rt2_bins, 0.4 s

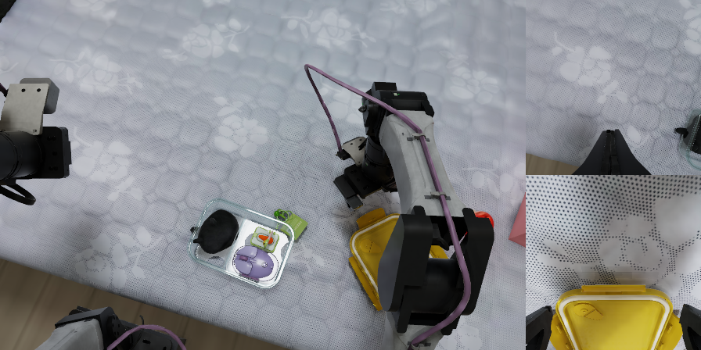R 390 -154 68, -17 -14 -98, 67 -74 -1, 85. L 249 340 269, 47 10 -88, 27 -96 3, 0. Camera 81 -24 806, 37 11 -92, 28 -96 0

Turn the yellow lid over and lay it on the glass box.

0 120 121 107 128 129 130 11 128 128 128 128 128 128 255
